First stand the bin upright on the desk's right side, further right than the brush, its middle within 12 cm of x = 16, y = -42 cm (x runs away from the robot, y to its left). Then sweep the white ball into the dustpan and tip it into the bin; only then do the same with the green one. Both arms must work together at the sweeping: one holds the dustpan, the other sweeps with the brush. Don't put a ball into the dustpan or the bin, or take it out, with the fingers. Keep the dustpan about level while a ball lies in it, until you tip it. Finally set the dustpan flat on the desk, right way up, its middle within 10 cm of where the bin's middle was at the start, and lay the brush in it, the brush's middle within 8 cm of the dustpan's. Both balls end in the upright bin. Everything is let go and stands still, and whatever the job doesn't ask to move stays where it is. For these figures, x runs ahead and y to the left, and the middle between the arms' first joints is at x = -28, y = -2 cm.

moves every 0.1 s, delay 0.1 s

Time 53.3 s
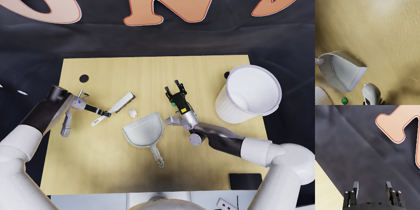C570 R512688340450476583563424516056e602655256 L434722317561579496432555550019e391634251

R488530453506483485500e510499491
R490532451505484485500e510499491
R492533450505484486500e509499492
R495533450504484487500e508499492
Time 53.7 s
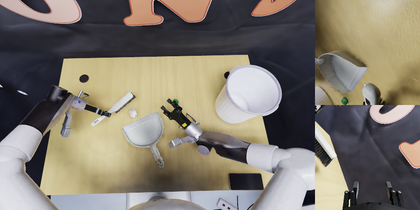C570 R506699320426482565540411521056e606654253 L434722317561579496432555550019e391634251

R497534449503484487500e508499492
R500532449503485488500e508499492
R502531450503486490500e507499493
R504530453502487490500e506500493
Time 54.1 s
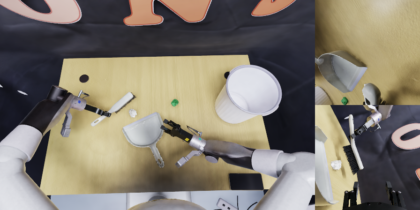C570 R504711299411493545518404521056e609653250 L434722317561579496432555550019e391634251

R505528455501488491500e506499493
R506524457501488492500e505499494
R507523460501489493500e505499495
R508520465501491494500e504499495
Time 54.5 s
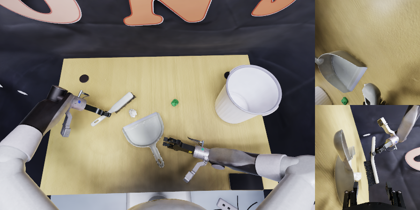C570 R506722279403504526501402519056e611653247 L434722317561579496432555550019e391634251

R507517469500492495500e504499495
R506514473500493495500e503499496
R505512479500495496500e503499497
R504508485500496498500e502500498
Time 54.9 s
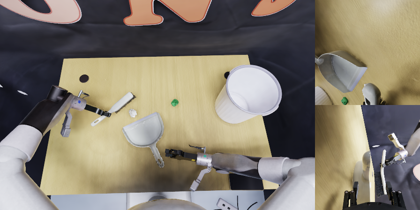C570 R509728268402510516493402518056e612653246 L434722317561579496432555550019e391634251

R503505491e501500499
R502504496e501500499
R502503498
R502503499
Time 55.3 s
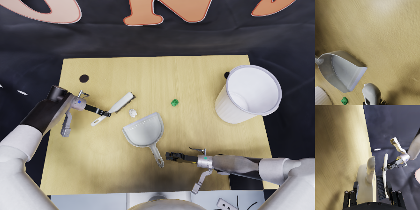C570 R509728266401510514492402518056e613653246 L434722317561579496432555550019e391634251

R501503499
R501502499
R501502499
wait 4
R494501501500500499496
R488501502
R486499501
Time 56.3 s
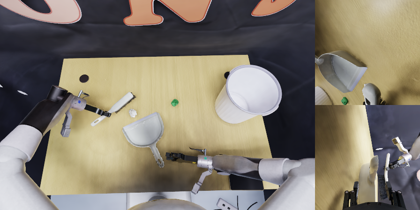C570 R508730266402512514491402518054e613654245 L434722317561579496432555550019e391634251

R487499500e502512493
R487500500e503513490
R490500501
R490500499
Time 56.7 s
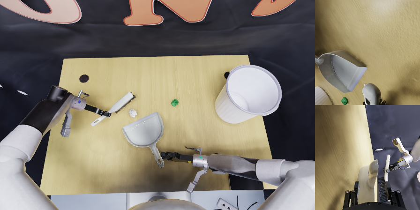C570 R504730267402512514491402518053e612656244 L434722317561579496432555550019e391634251

R492499500
R492499500
R491499501
R491499500e499506498
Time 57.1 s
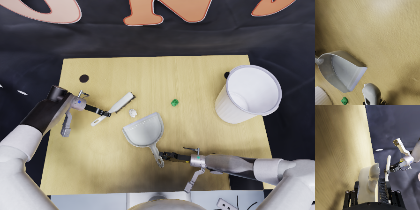C570 R501730267402512514491402518053e611658245 L434722317561579496432555550019e391634251

R492499500e499506498
R494500500
R494500500
R494500501
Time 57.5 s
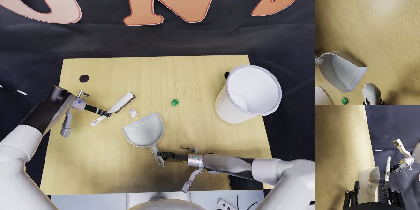C570 R498730267402512514491402518053e610660245 L434722317561579496432555550019e391634251

R495500501
R495499501
R494500501
R494499501
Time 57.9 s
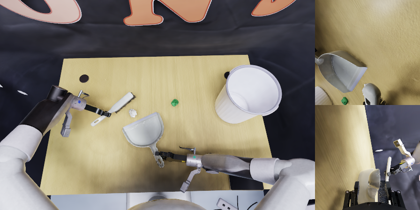C570 R496730267402512514491402518053e609660246 L434722317561579496432555550019e391634251

R494500500
R494500501
R494500501
R495499501
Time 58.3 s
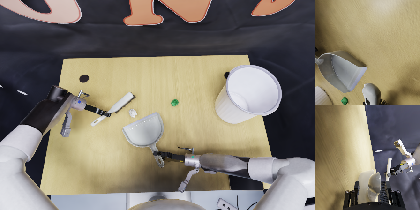C570 R494731267402512514491402518053e608661247 L434722317561579496432555550019e391634251

R497499500
R498499500
R498499500
R498499500
hold
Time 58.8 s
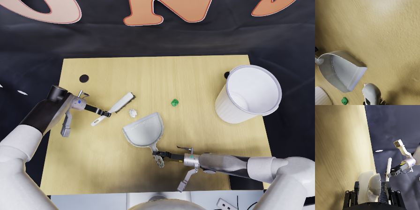C570 R493731267402512514491402518053e608661247 L434722317561579496432555550019e391634251

hold
hold
R500500500500500500460
R500500500500500500460
R500500500500500500460
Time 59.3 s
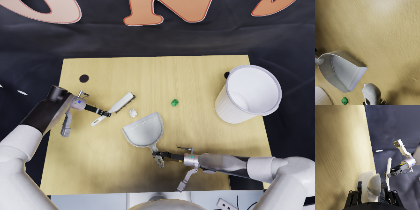C570 R493731268402512514491402518032e608661247 L434722317561579496432555550019e391634251

R500500500500500500477
R500500500500500500488
R500500500500500500488
R500500500500500500488
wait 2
R500498501498500499490
R500496503496500498490
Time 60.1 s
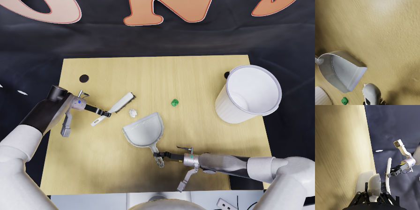C570 R493730268402512514491402519012e608661247 L434722317561579496432555550019e391634251

R502496503
R502499502
R502501501
R502501501
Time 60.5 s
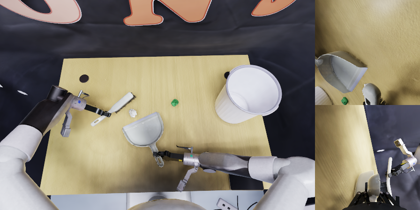C570 R493729268402513513490403521012e609660247 L434722317561579496432555550019e391635251

R502501501
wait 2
L501505500
L501511500
L501516500
L500513501
L501512499
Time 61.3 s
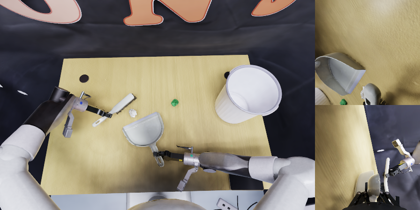C570 R493729268402513513490403521012e609660247 L435726317561579496433555550019e392636252

L503513498
L504515497
L504514497
L506508494
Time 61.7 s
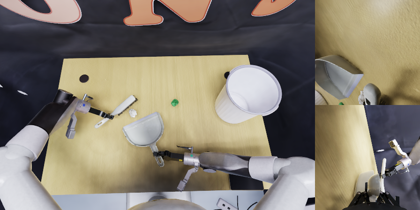C570 R493729268402513513490403521012e609660247 L437732316561579496433555550019e392638252

L508503491
L509501489
L509500490
L509499490
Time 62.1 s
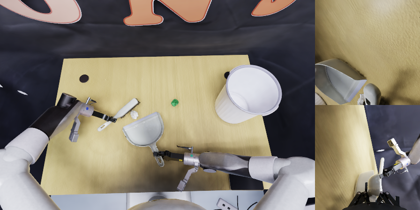C570 R493729268402513513490403521012e609660247 L440733313561579496432554550019e391639250

L510498490
L510498491
L510498490
L509498490
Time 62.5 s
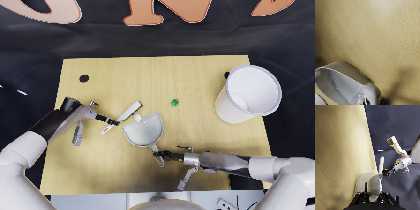C570 R493729268402514513490403521012e609660247 L444733308561579496432555550019e388638248

L509498490
L509497490
L510497490
L510498491
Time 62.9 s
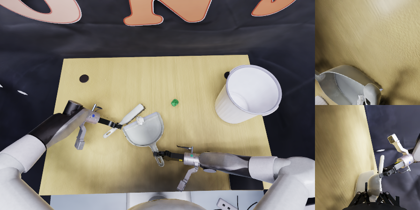C570 R493729268402514513490403521012e609660247 L449732304561579496432555550019e386637245

L510498490
L509499490
L506499493
L507500492
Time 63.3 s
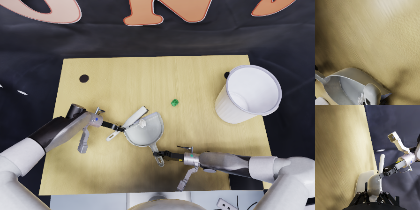C570 R493729268402514513490403521012e609660247 L452731300561579496433555550019e385637243

L509500490
L510500489
L505500494
L505500494
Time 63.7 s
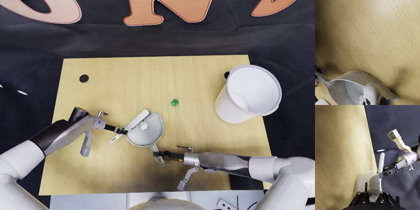C570 R493729268402514513489403521012e609660247 L456731297561579496433554550019e384637242

L508500491
L510500489
L506501493
L504496495
